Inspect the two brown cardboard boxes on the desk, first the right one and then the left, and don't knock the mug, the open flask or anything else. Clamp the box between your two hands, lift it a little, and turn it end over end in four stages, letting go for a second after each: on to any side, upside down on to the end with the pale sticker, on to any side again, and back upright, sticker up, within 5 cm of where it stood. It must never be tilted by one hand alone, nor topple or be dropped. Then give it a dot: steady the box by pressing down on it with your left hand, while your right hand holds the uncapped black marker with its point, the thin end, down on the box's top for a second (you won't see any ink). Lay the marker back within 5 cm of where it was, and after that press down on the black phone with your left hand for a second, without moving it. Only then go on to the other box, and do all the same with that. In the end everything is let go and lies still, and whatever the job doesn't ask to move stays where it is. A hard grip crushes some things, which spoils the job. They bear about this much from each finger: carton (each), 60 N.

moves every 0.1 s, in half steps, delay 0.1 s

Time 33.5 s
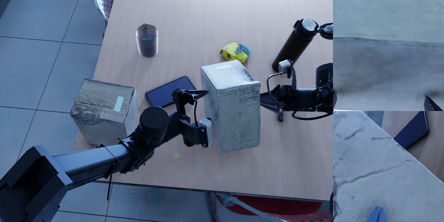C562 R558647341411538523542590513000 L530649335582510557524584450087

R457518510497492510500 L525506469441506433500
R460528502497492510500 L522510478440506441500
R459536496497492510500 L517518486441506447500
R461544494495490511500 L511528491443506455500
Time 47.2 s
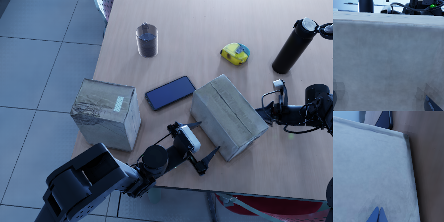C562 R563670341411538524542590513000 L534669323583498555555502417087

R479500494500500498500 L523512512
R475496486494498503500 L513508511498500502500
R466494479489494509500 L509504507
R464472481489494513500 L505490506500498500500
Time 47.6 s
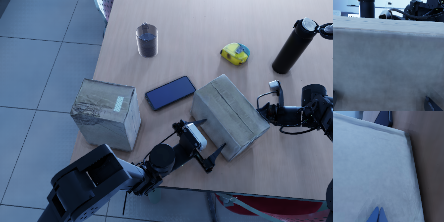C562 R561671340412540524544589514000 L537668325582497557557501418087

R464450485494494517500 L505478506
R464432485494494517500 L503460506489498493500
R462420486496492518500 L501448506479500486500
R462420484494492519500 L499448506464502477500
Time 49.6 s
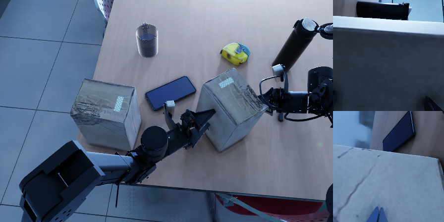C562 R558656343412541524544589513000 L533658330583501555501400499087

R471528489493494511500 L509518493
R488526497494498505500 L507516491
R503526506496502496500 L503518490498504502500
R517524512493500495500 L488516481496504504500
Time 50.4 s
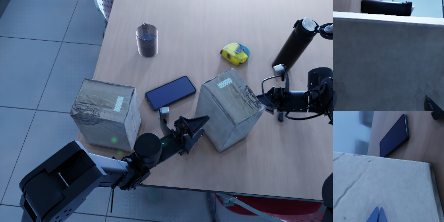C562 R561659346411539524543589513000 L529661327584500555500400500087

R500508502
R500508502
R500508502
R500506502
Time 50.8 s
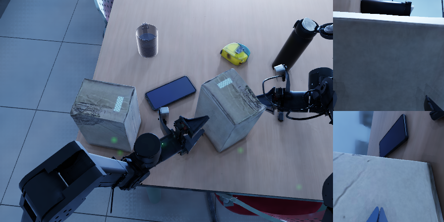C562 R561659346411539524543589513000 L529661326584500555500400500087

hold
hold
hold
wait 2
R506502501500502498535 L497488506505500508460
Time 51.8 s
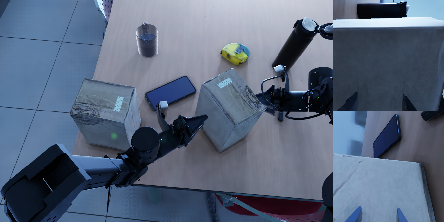C562 R563662346414545525549587512034 L527653328583503556510401491035

R553508509501516466500 L474438547551478569473
R555508509500516462500 L489452551552482579491
R555512509500516462500 L503464554550488584500
R557514509500518460500 L519478552544502584500
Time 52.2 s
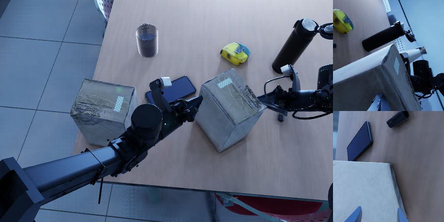C562 R572664348428562531567574507035 L524638338572514568548420464000

R561514508502518458500 L529484549540512585500
R567514512502520454500 L533498533530524581500
R574516513501522450500 L534504519520532578500
R576520513501526446500 L533502491504538566500
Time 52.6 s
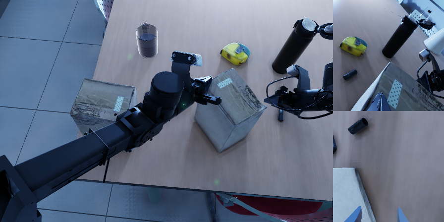C562 R582668349451579537585553499035 L530631346568530567573461443000

R575520511500526442500 L531500467493538557500
R561514510501524446500 L525506447484532544500
R551508509501520452500 L520512438479528536500
R533502507501514468500 L511518449478518524500
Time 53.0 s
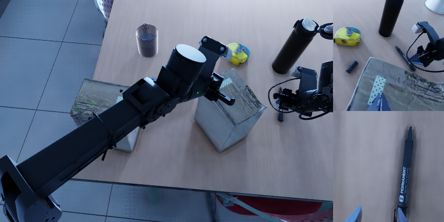C562 R594674351486590540597521487035 L536627342569551551567482428000

R520498504502510480500 L506520463481510516500
R510494501503506490500 L502518482487504509500
R508492501504504496500 L501514492492502505500
R506488503 L502510496
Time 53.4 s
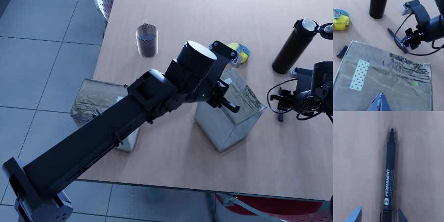C562 R596675351498592540598510483035 L537628336567561542564481425000

R506490501 L502508498
R506490501 L500508498
R504490502 L500508498
R504492502 L502506498
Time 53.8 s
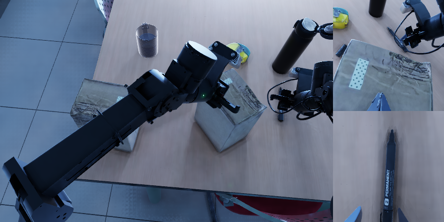C562 R596675351498591541598510483035 L537629336567561542564481425000

R504496502 L502504498
hold
hold
hold
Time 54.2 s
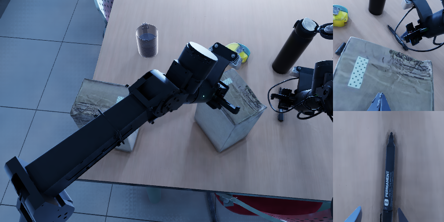C562 R597674352499591542598509483035 L537629336567562541564481425000

hold
R503510506
R507522513500502498500
R512542523
R515560529502504500500
R510558523
R506548520
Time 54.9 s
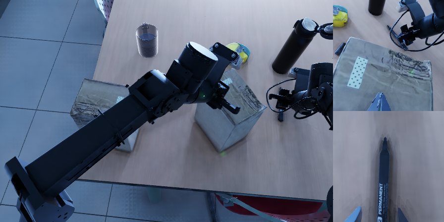C562 R599681355500591542598509481035 L537629336567562541564481425000

R501534512
R501528506
R500516504
R500512502
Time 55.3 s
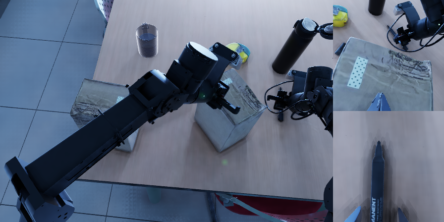C562 R600686357500590543598509480035 L537629336567562541564481425000

R500510500
R500508500
R500510500
R500510500
R500508498
R500508496
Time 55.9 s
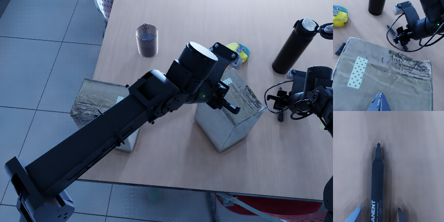C562 R600686358500590544598509480035 L537629336567562541564481425000

R500508496
R500508496
R500506498
R500506496
R500506496
R498506496
R498506496
R500504496
R500504496
R500506496
R500504496
R500504496
R500512496498500500466
R500520498498500500466
R492516499498498502479
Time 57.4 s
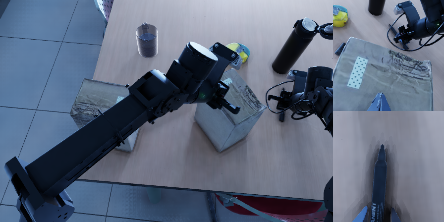C562 R602686358503590544597507479017 L537629336567562541564481425000

R484514498496496504490
R483498496496496504490
R483484496497496506490
R477448490498504516490
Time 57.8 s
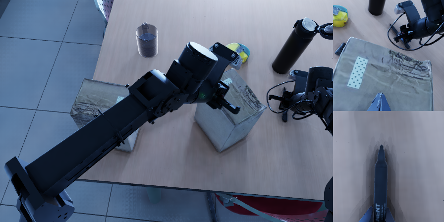C562 R602686358503590544597507479012 L537629336567562541564481426000

R471412489501512526490 L500502500
R459370488506528544490
R453336488511538555490
R436332480509546569490 L500504500
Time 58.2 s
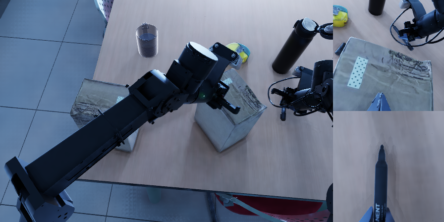C562 R596675354490591541592524468012 L537629336567562541564481426000

R429344469502550578490
R416350464496550581490 L500502500
R412348462492548581490
R404348461489544577490 L500500500
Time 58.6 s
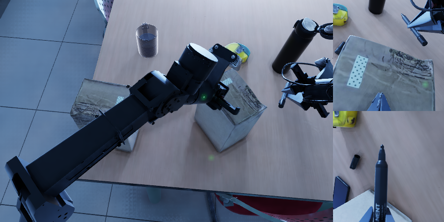C562 R585650349465582545557557441012 L537631336567562541564481426000

R399350457487540576490
R395360452481534572490 L500500500
R391370448475530573490 L500500500
R392392446465526574490 L500502500
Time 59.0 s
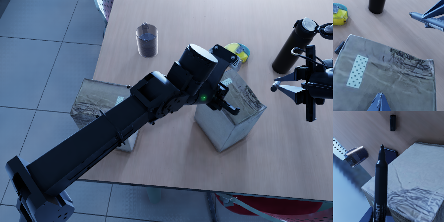C562 R568628341444568548512564424012 L537631336567562541564481426000

R394406446459522574490 L500502500
R415430454458516564490 L500508500
R430444463461512554490 L500514500
R455464474473506537490 L500526500500500502500
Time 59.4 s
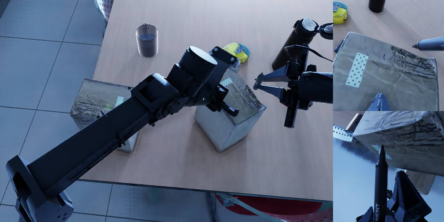C562 R551617332426554540478537410012 L537633336567563541564481426000

R470474481484502526490 L498532498
R485478489497500514490 L498532496498500504500
R491478495505498508490 L496536496495500507500
R491476495510498503490 L493538495493500509500
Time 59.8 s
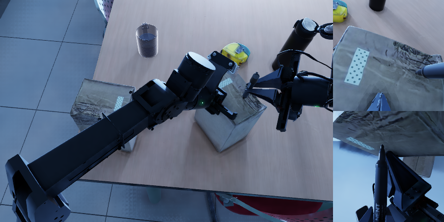C562 R547618330421549535471521407012 L537636336567562542564481426000

R493474495510496503490 L491540495493500511500
R494472497510498503490 L491540493493500511500
R494470497510498503490 L491540493493498511500
R494472497510498503490 L493540493491500509500
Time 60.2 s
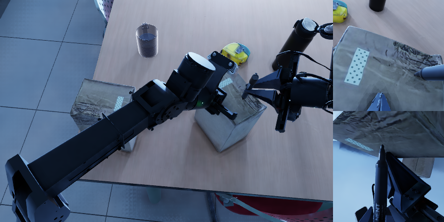C562 R547619330420549536471521407012 L538636336567561542564481426000

R493470495510496503490 L493538493491500509500
R496478496506496503490 L493538493491500511500
R498488498 L491540493493500511500
R500496498 L493538493493500509500
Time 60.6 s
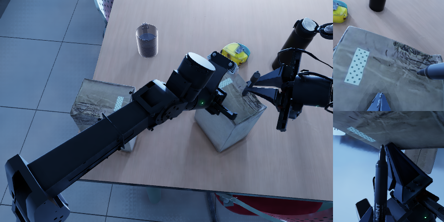C562 R546615330419546537472524407012 L538636336567561542564481426000

L493534493493500509500
L493534493491500509500
L493534493491500509500
L493534493491500509500
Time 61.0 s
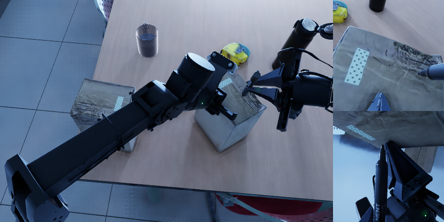C562 R546615329419546536472523407012 L538636336567561542564481426000

L493534493491500509500
L495530492493500509500
L495532492493500509500
L495530492493500509500
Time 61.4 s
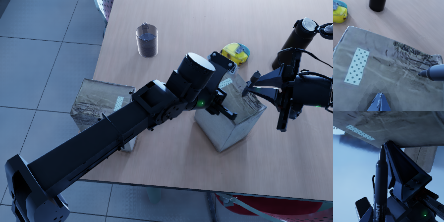C562 R546615329419546536472523407012 L538636336567561542564481426000

L495530494493500509500
L495530492493500509500
L495532492493502507500
L495530494495502507500
L495530492493500507500
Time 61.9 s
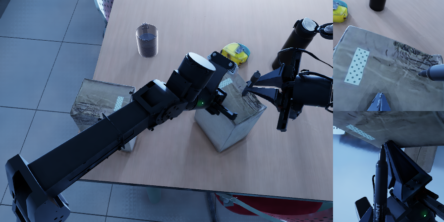C562 R546615329419546536472524407012 L538636336567562542564481426000

L493532495493500509500
L493532495493500509500
L493530495493500509500
R500506500 L493530495493500507500
R500512502 L495530494493500507500
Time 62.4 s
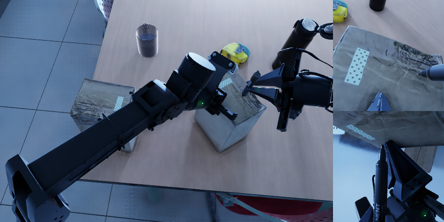C562 R546615329419546536472524407012 L538636336567562542564481426000

R500522502 L495530494493500507500
R500528502502502498490 L493530495493500509500
R502530500498504496490 L493530495493500509500
R506530501493504495490 L493532495493500507500
